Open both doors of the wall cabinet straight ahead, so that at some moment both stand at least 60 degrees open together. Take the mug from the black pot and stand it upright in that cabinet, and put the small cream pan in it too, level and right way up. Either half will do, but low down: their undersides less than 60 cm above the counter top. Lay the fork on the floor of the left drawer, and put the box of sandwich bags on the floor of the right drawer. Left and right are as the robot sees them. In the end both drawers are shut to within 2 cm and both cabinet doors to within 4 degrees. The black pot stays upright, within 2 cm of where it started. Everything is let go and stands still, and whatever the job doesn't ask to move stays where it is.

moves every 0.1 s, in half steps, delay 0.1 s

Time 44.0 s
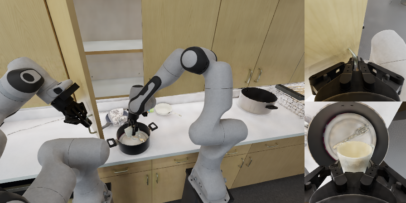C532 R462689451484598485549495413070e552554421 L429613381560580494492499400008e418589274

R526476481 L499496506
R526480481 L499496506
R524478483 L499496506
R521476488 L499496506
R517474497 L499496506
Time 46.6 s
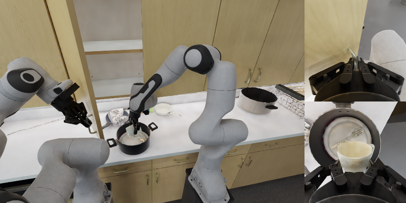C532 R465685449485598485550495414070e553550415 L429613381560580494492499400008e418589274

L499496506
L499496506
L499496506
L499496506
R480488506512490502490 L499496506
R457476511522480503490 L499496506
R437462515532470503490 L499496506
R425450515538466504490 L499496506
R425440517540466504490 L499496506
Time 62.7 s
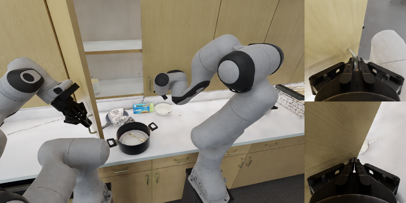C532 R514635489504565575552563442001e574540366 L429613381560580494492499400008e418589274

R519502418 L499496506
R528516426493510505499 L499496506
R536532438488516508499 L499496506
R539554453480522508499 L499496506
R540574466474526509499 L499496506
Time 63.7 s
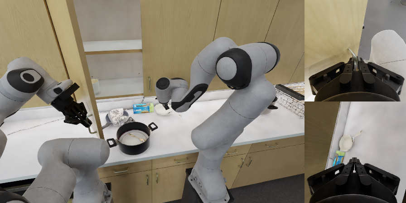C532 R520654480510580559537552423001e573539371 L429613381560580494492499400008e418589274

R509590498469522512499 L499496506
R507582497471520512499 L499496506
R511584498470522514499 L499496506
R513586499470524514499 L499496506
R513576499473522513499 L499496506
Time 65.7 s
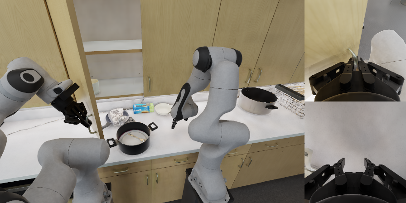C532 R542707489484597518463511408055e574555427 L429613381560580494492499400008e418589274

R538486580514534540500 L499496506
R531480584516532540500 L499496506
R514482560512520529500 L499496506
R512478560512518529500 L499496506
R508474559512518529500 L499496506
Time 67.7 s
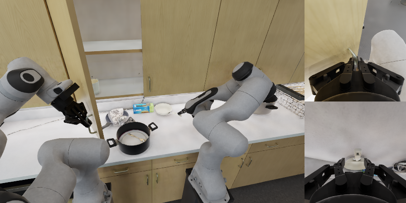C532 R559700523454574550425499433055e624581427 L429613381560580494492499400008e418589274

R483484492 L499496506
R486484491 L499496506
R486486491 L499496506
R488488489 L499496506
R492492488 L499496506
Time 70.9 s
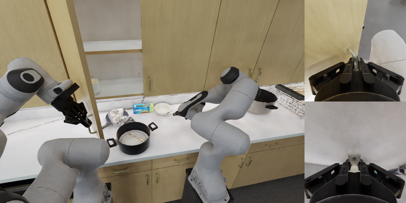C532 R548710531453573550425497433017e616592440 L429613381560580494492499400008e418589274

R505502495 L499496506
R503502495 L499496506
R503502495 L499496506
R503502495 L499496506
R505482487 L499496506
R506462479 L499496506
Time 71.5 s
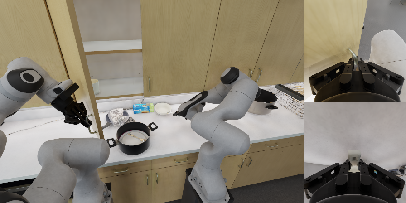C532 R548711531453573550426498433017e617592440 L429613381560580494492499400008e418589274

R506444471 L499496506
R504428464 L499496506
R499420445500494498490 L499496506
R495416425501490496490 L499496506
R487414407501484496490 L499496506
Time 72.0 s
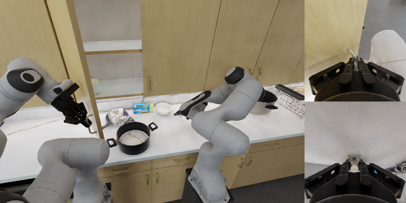C532 R550707527451572549426495433017e621590436 L429613381560580494492499400008e418589274

R481416396501478496490 L499496506
R478420393501478494490 L499496506
R471422396501476494490 L499496506
R462426400501476494490 L499496506
R456426401502476492490 L499496506
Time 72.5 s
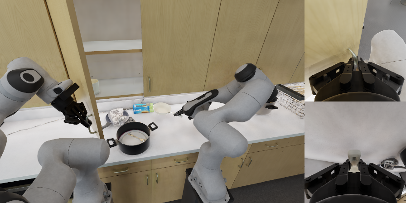C532 R546697513444571543434494425017e627583425 L429613381560580494492499400008e418589274

R442420398502472492490 L499496506
R431414389502468492490 L499496506
R431420391500470490490 L499496506
R436430397500472490490e474422437 L499496506
R443444402499476487490 L499496506
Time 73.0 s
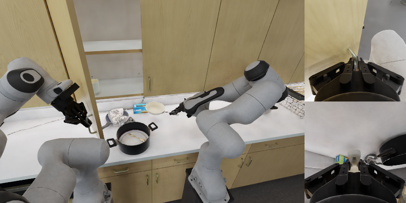C532 R534683499436569534449494414017e630577415 L429613381560580494492499400008e418589274

R448460399497476487490 L499496506
R450472396493478486490 L499496506
R454482396491480486490 L499496506
R470494418493486486490 L499496506
R475498423493490486490 L499496506
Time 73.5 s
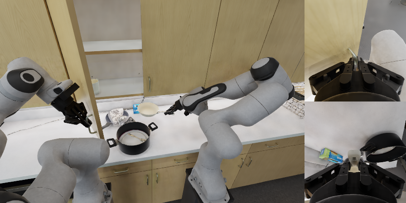C532 R523674485432570523463495407017e630571407 L429613381560580494492499400008e418589274

R480502428493492486490 L499496506
R480504428491492486490e476464479 L499496506
R484506431490492488490e477466481 L499496506
R486508440490496488490 L499496506
R489508447492498488490 L499496506
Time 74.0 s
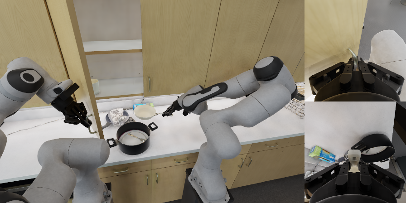C532 R519671477432572517470495405017e630569403 L429613381560580494492499400008e418589274

R490510451492498490490 L499496506
R492512451492500490490e481474492 L499496506
R492514451492500490490 L499496506
R491512453492500490490 L499496506
R490510453492500490490 L499496506
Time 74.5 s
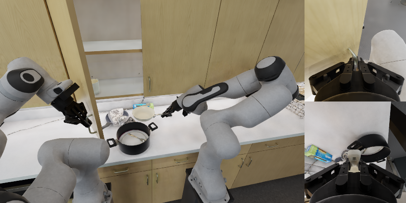C532 R517670473432572514473494404017e630569402 L429613381560580494492499400008e418589274

R493510458492500490490 L499496506
R493510464494502491490 L499496506
R497512467494502491490 L499496506
R498514469494504491490 L499496506
R498514469494504491490 L499496506
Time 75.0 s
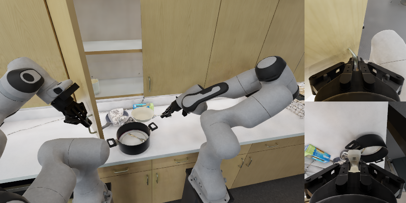C532 R516670471433573513475494403017e630568401 L429613381560580494492499400008e418589274

R498514469494504491490 L499496506
R499514473493504492490 L499496506
R504512482493506492490 L499496506
R506508493495506495490 L499496506
R506504501496506497490 L499496506
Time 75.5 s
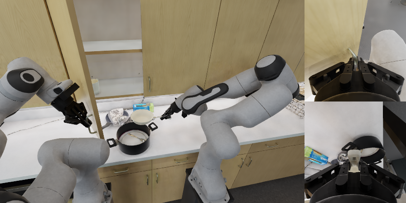C532 R515671467435575511475493403017e628567401 L429613381560580494492499400008e418589274

R503500507 L499496506
R499496506 L499496506
R497494505 L499496506
R497494505 L499496506
R495496503 L499496506
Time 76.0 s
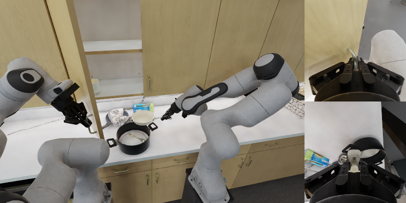C532 R516672467436576512473492404017e627565400 L429613381560580494492499400008e418589274

R495496503 L499496506
R496498501 L499496506
R496498501 L499496506
R496498501 L499496506
R467500501500498502490 L499496506
R438500503502496502490 L499496506
R412502502 L499496506
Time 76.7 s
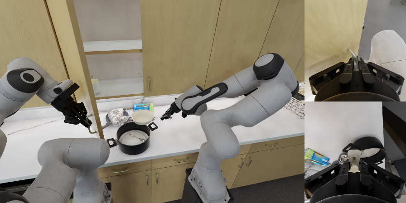C532 R515671467436575512473492404017e626565402 L429613381560580494492499400008e418589274

R400508501500494498490 L499496506
R399516505499496494490 L499496506
R430518510500498492490 L499496506
R436518513502500490490 L499496506
R436516515504502491490 L499496506
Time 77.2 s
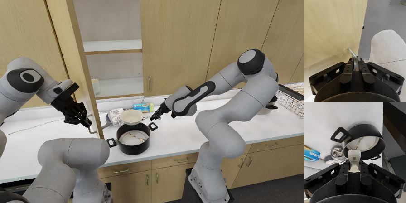C532 R496670465432573509478491403017e615563417 L429613381560580494492499400008e418589274

R426516513504504491490 L499496506
R440514512504504491490 L499496506
R434512511504504491490 L499496506
R430508512504504491490 L499496506
R422508512504506491490 L499496506
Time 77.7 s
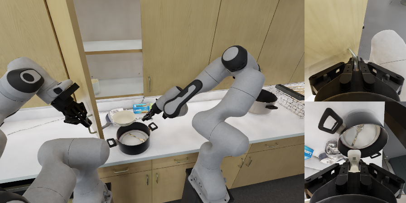C532 R482671464433573508478490403017e599560425 L429613381560580494492499400008e418589274

R438506513506504491490 L499496506
R434502515506506491490 L499496506
R431498518508508491490 L499496506
R422496520508508491490 L499496506
R436494521508508491490 L499496506
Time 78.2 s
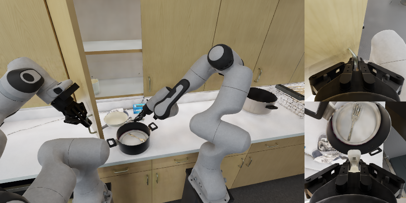C532 R467672462433574508477490403017e584558430 L429613381560580494492499400008e418589274

R431488524508508491490 L499496506
R427484527508510491490 L499496506
R420482530508512491490 L499496506
R437482528508510491490 L499496506
R431474524508512491490 L499496506
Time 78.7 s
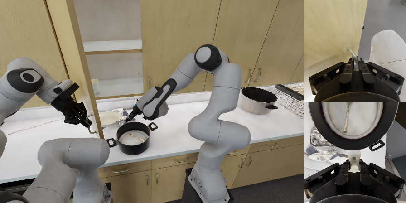C532 R452672462435576510475491404017e568557429 L429613381560580494492499400008e418589274

R430470524508512491490 L499496506
R430468524508514491490 L499496506
R423460518506514489490 L499496506
R417450515506516489490 L499496506
R432448514506514491490 L499496506
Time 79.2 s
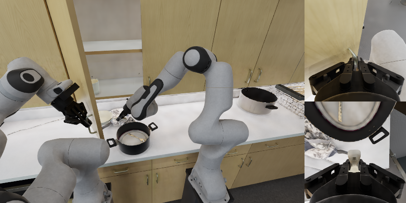C532 R438670462438577514469492405017e553555424 L429613381560580494492499400008e418589274

R439436508504514491490 L499496506
R447428499502516488490 L499496506
R467422491499518485490 L499496506
R482412480499518487490 L499496506
R511398459498518489490 L499496506
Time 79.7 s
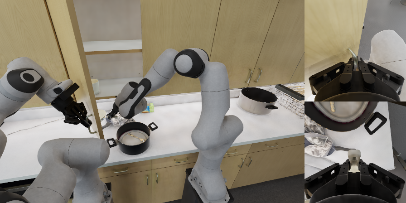C532 R426664460446582518462494408017e541552411 L429613381560580494492499400008e418589274

R538390445500518490490 L499496506
R565400442502516492490 L499496506
R584410440506514493490 L499496506
R594422442505512495490 L499496506
R582442458505510495490 L499496506
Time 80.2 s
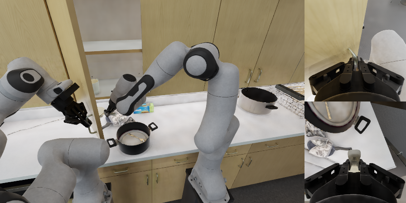C532 R429651449451585520454495411017e547544394 L429613381560580494492499400008e418589274

R582446458506510499490 L499496506
R581448456506510501490 L499496506
R585444446505510503490 L499496506
R573448454505510503490 L499496506
R582432452507510508490 L499496506
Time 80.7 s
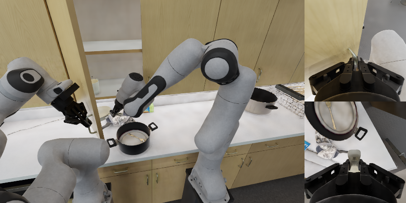C532 R441645441453585525450498413017e558540381 L429613381560580494492499400008e418589274

R592420452508512512490e626502388 L499496506
R591404464509512514490 L499496506
R589394476511514517490 L499496506
R568412486507510514490 L499496506
R549438492504508511490 L499496506
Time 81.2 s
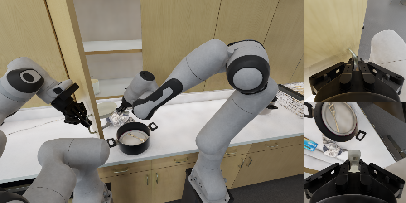C532 R452634435451581532446500416017e572539367 L429613381560580494492499400008e418589274

R530462494501504506490 L499496506
R517478495499504506490 L499496506
R511484498 L499496506
R509482498 L499496506
R509480498 L499496506
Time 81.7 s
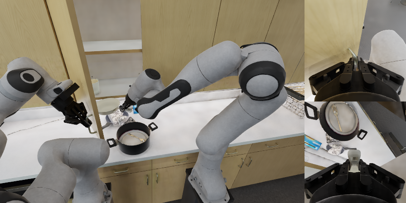C532 R456630434449579534444500417017e579541361 L429613381560580494492499400008e418589274

R507482497 L499496506
R509486498 L499496506
R506494499 L499496506
R506500501 L499496506
L499496506
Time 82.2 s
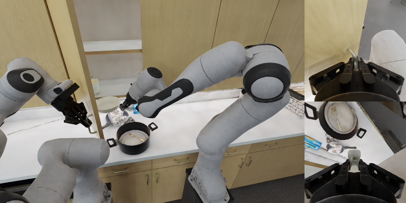C532 R457628433448578534443498418017e581541360 L429613381560580494492499400008e418589274

R500504502 L499496506
R498502502 L499496506
R496502501 L499496506
R496502501 L499496506
R496500501 L499496506
R496500501 L499496506
R496500501 L499496506
R496500501 L499496506
R503478515502502502490 L499496506
R511456527503506507490 L499496506
R517442553504510509490 L499496506
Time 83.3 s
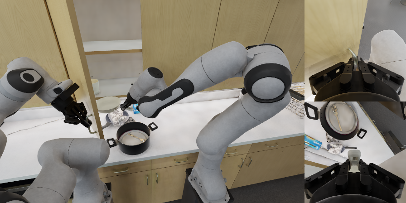C532 R458627434448578535443498418017e582541360 L429613381560580494492499400008e418589274

R524434570504514511490 L499496506
R523446564505512507490 L499496506
R519460574503512505490 L499496506
R516470581502514502490 L499496506
R511476592500514502490 L499496506
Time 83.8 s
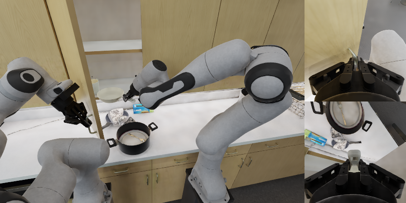C532 R461619445446575539438496422017e583542360 L429613381560580494492499400008e418589274

R505484575500510500490 L499496506
R495494583500510498490 L499496506
R483504590498510498490 L499496506
R478510604498510498490 L499496506
R477512591498508498490 L499496506
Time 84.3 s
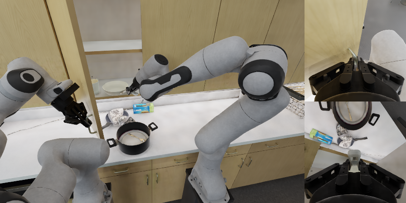C532 R464615458448574543432495427017e580541362 L429613381560580494492499400008e418589274

R472514596498508498490 L499496506
R466514601500508498490 L499496506
R461512608503508496490 L499496506
R464512595503506496490 L499496506
R457512595502506498490 L499496506
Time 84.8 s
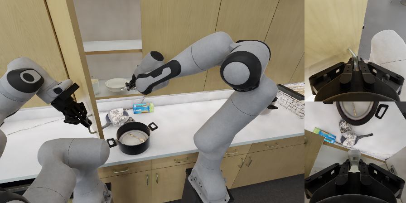C532 R462616473451575545428494431017e571539371 L429613381560580494492499400008e418589274

R449514596502506500490 L499496506
R449512585504506501490 L499496506
R437510587 L499496506
R427510587 L499496506
R418508589 L499496506
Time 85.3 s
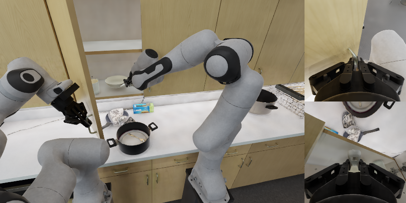C532 R457616487453575546426496432017e563539382 L429613381560580494492499400008e418589274

R416508589 L499496506
R432510571 L499496506
R439512565 L499496506
R447510558 L499496506
R454508554 L499496506
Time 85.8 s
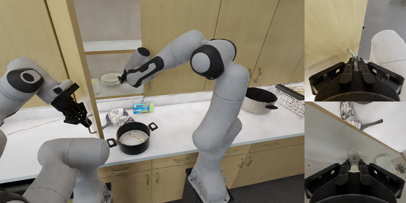C532 R446617498452574547427496432017e555542394 L429613381560580494492499400008e418589274

R464516544 L499496506
R475526533 L499496506
R482532525 L499496506
R488532520 L499496506
R490530518 L499496506
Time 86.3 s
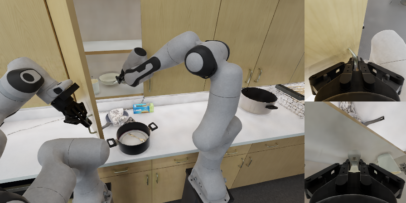C532 R442619502453575546427496432017e552544399 L429613381560580494492499400008e418589274

R490526518 L499496506
R490526518 L499496506
R490526516 L499496506
R490522516 L499496506
R491518514 L499496506
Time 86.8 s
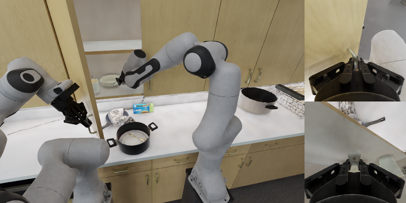C532 R442622502453576546426496432017e551544401 L429613381560580494492499400008e418589274

R491514512 L499496506
R491512512 L499496506
R491510512502502502533 L499496506
R492510511502502502533 L501496506
R494508509500502502533 L499496506
